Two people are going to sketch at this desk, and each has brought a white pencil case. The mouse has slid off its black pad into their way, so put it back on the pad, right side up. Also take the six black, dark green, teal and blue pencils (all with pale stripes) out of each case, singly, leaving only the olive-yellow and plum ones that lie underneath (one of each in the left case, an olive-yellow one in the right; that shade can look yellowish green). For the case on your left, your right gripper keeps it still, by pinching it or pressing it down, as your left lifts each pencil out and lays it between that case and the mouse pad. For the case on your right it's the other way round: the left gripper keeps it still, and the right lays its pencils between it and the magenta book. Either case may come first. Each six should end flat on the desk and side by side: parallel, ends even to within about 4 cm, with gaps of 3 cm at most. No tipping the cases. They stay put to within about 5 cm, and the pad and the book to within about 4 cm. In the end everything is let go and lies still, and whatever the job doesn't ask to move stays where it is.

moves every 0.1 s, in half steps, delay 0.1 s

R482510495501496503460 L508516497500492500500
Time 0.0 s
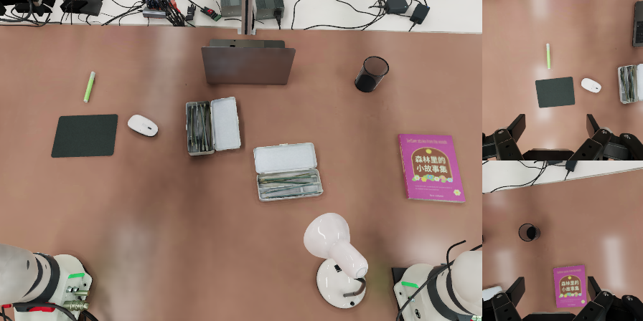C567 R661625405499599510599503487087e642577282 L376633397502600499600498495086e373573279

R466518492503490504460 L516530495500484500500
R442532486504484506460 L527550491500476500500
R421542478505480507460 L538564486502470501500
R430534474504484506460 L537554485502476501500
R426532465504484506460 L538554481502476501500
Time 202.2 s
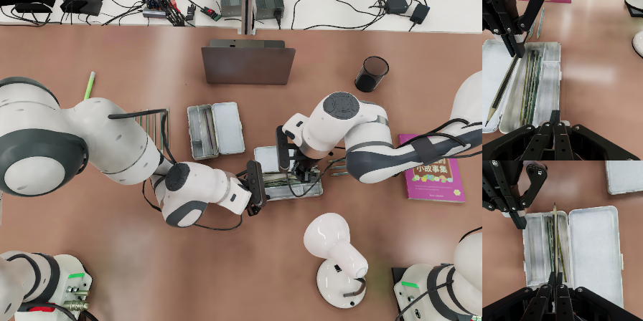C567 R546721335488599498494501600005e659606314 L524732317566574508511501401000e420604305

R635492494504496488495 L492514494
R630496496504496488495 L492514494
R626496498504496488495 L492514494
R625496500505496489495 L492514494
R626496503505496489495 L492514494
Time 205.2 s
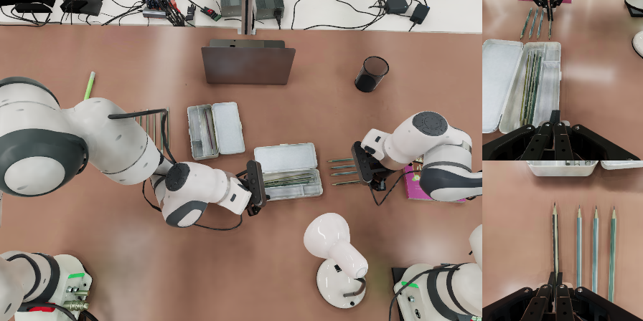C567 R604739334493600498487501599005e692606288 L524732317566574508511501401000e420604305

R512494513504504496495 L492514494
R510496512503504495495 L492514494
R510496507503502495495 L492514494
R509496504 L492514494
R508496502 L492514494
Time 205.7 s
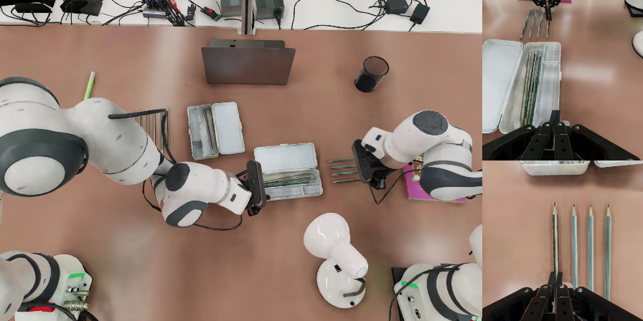C567 R604739336493600499489501599005e692606288 L524732317566574508511501401000e420604305

R508496502 L492514494
R506498501 L492514494
R505498498 L492514494
R502500496 L492514494
R500500496 L492514494
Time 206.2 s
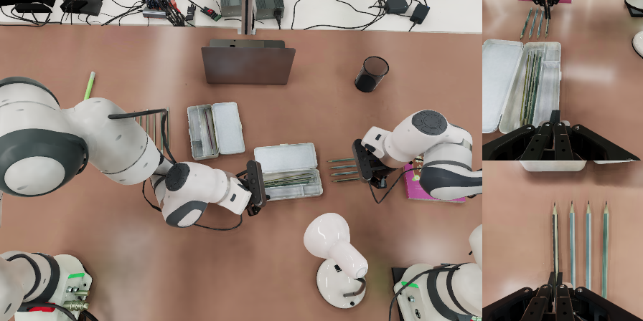C567 R605739337495600500488499599005e691604288 L524732317566574508511501401000e420604305

R498500495 L492514494
R498500495 L492514494
R498500495 L492514494
R498500495 L492514494
R498500495 L492514494
R498500495 L492514494
R498500495 L492514494
R498500495 L492514494
R498500495 L492514494
L492514494
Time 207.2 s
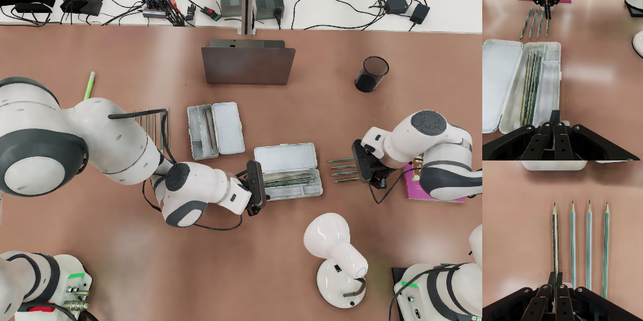C567 R605739336496600500488500599005e690604289 L524732317566574508511501401000e420604305

L492514494
L492514494
L492514494
L492514494
R500482500499500502514 L492514494
R497464501499500502505 L492514494
R487432500500498500505 L492514494
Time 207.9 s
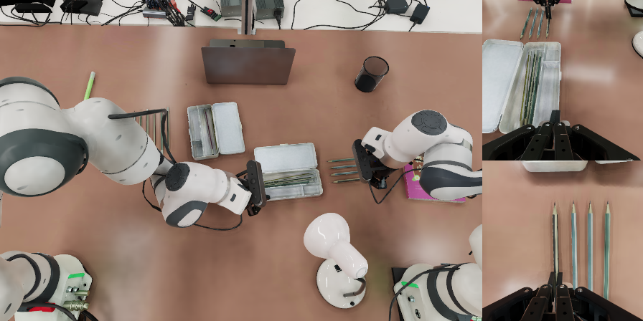C567 R605738336495600499489500599011e690603288 L524732317566574508511501401000e420604305

R479408501501496498494 L492514494
R460414500502494496500 L492514494
R444430501503492495500 L492514494
R437450500501492494500 L492514494
R427470503501492494500 L492514494
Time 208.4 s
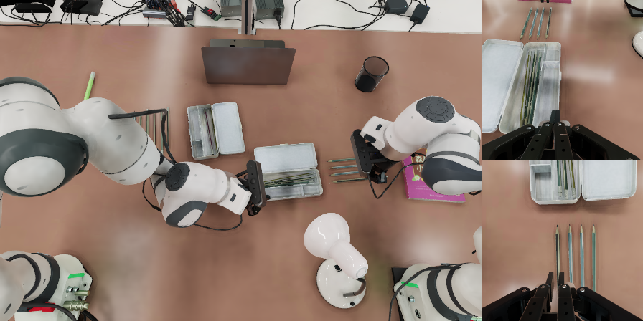C567 R598724335494600499490500599010e691600282 L524732317566574508511501401000e420604305

R416482511502496492500 L492514494
R411490520503498490500 L492514494
R406494527504498488500 L492514494
R406498531504498488500 L492514494
R410500533505498489500 L492514494
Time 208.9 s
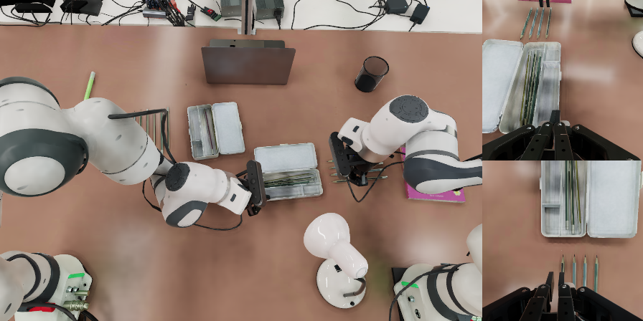C567 R581720332494600498486501599010e682599293 L524732317566574508511501401000e420604305

R411512534505498489500 L492514494
R414520533505500489500 L492514494
R417528532504500491500 L492514494
R433538531504500491500 L492514494
R448544532505500494500 L492514494
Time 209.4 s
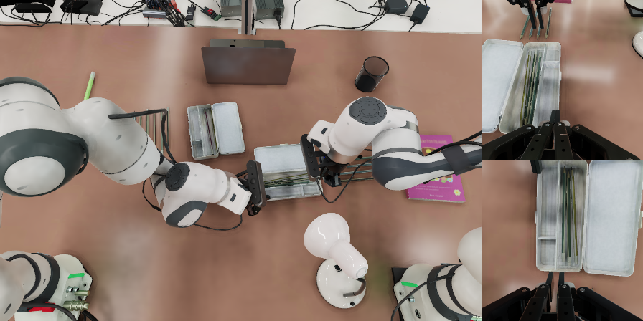C567 R564723332498600498484502599010e667599305 L524732317566574508511501401000e420604305

R469538531506502496500 L492514494
R481536533506502496500 L492514494
R489536530507500499500 L492514494
R492528529507500499500 L492514494
R492528525507500499500 L492514494
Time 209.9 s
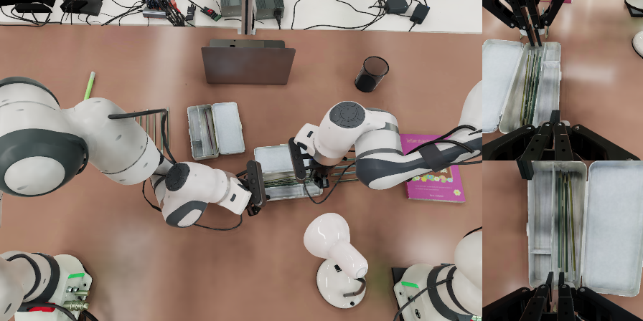C567 R560729333500600497484503599010e659601311 L524732317566574508511501401000e420604305

R489526521507500499500 L492514494
R489528521 L492514494
R487524521 L492514494
R487526521 L492514494
R487526521 L492514494
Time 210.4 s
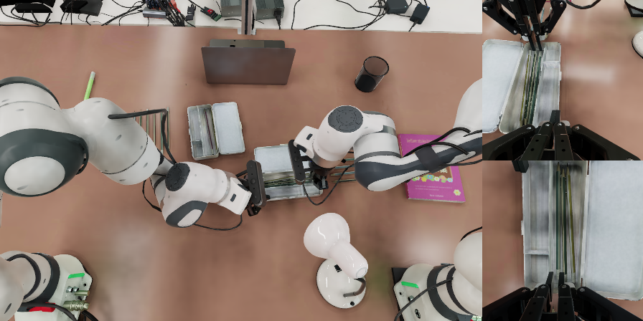C567 R560732333500600498484502599010e657602312 L524732317566574508511501401000e420604305

R487524521 L492514494
R487522518 L492514494
R487520518 L492514494
R485518517 L492514494
R485516517 L492514494
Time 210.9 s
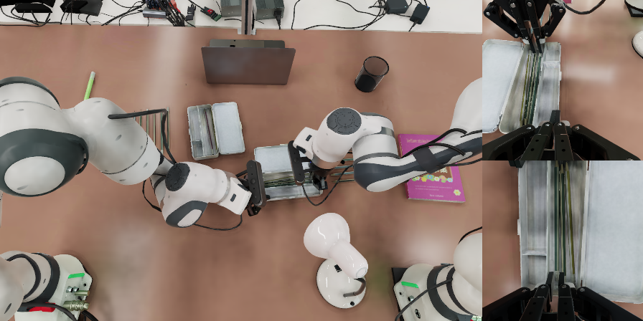C567 R560734334501600499484501599010e656602313 L524732317566574508511501401000e420604305

R485514517 L492514494
R485514517 L492514494
R485514517 L492514494
R487512513 L492514494
R488510505 L492514494
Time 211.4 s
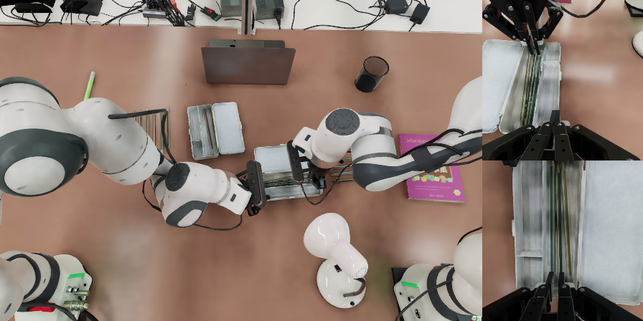C567 R560735335501600501484499599010e655603314 L524732317566574508511501401000e420604305

R494506504 L492514494
R500502500 L492514494
L492514494
R504496500 L492514494
R506496501 L492514494
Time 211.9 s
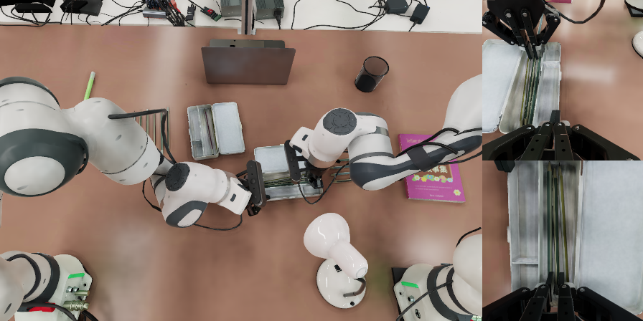C567 R558737336499600500484500599010e655605316 L524732317566574508511501401000e420604305

R506496501 L492514494
R506496501 L492514494
R506496501 L492514494
R506496501 L492514494
R506496501 L492514494
R504496500 L492514494
R504496500 L492514494
R504498500 L492514494
R503498499 L492514494
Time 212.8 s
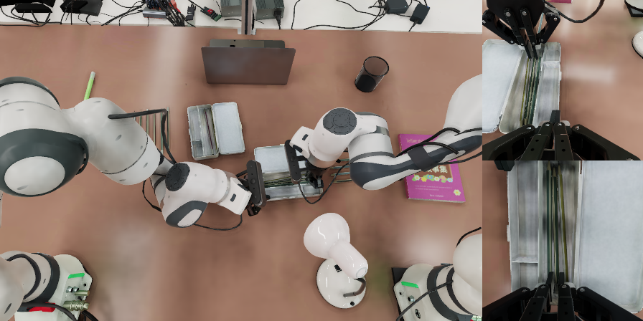C567 R558736336500600500484500599010e655605316 L524732317566574508511501401000e420604305

L492514494
L492514494
L492514494
R504500497 L492514494
R504504497 L492514494
R503508499 L492514494
R503510499 L492514494
R503514499 L492514494
R503514499 L492514494
R501516498 L492514494
R498514499 L492514494
R496514498 L492514494
R495512497 L492514494
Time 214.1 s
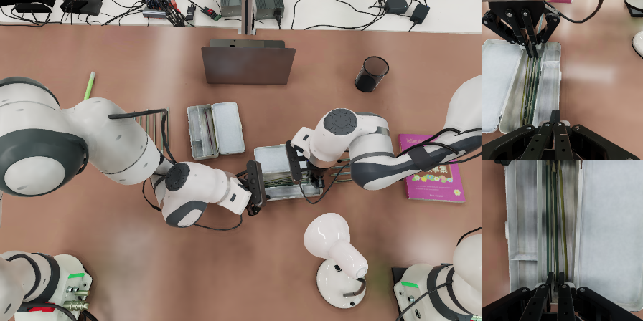C567 R559737336501600501484500599010e655605316 L524732317566574508511501401000e420604305

R495512497 L492514494
R493512496 L492514494
R493512496 L492514494
R492510498 L492514494
R492508498 L492514494
R492508498 L492514494
R494508499 L492514494
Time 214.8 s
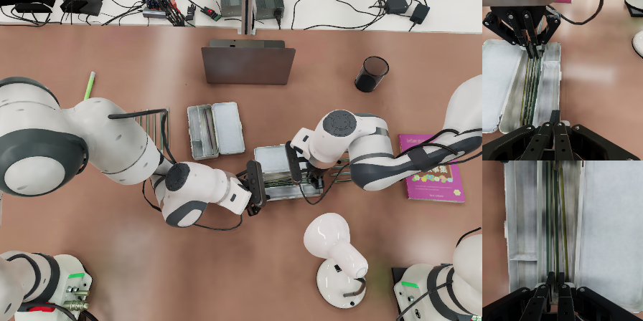C567 R559738336501600501484499599010e655606316 L524732317566574508511501401000e420604305

R494508499 L492514494
R495508497495500502500 L492514494
R496506498491500500500 L492514494
R496506498491500500500 L492514494
R496506498491500500500 L492514494
R496506498491500500500 L492514494
R496506498491500500500 L492514494
R496506498493498501500 L492514494
R496506498495498502500 L492514494
R496506498 L492514494
R496506498 L492514494
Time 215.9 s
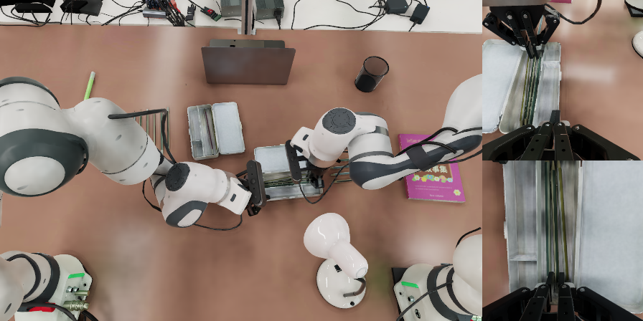C567 R559738336501600499485501599010e655606316 L524732317566574508511501401000e420604305

R496506498495498502512 L492514494
R496506498495498502512 L492514494
R496506498495498502511 L492514494
R497506496 L492514494
R497506496 L492514494
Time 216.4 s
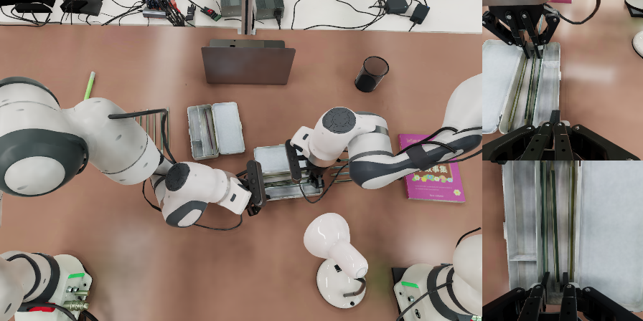C567 R559738336501600499485501599021e655606316 L524732317566574508511501401000e420604305

R497506496 L492514494
R497506496 L492514494
R497506496 L492514494
R497506496 L492514494
R497506496 L492514494
R497506496 L492514494
R497506496 L492514494
R497502496 L492514494
R497496496 L492514494
R496496496499496502500 L492514494
R496494496501496503500 L492514494
R496494494 L492514494
R496494494 L492514494
R496494494 L492514494
R496494494 L492514494
R496494496 L492514494
R496494494 L492514494
R496494494 L493514492
R496494494 L492514494
R496494494 L492514494
R496496494 L492514494
R498496495 L492514494
R498498495 L491514496
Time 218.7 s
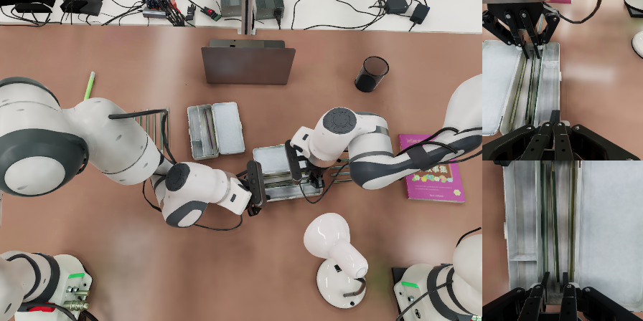C567 R559737336500600500483500599021e655605316 L524732317567574508511501401000e420604305

L491514496
L491514496
L491514496
L491514496
R498502499500502500493 L490514497
R498504499500502500493 L490514497
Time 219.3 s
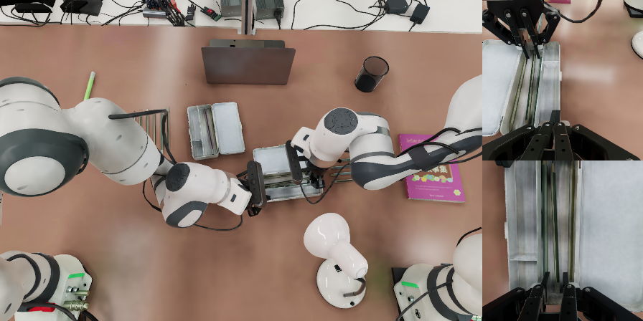C567 R559737336500600500483500599021e655605315 L524732317567574508511501401000e420604305

R498506499500502500493 L490514497
R503508508 L490514497
R506510514 L490514497
R508514515502504496500 L490514497
R508516515502504496500 L490514497
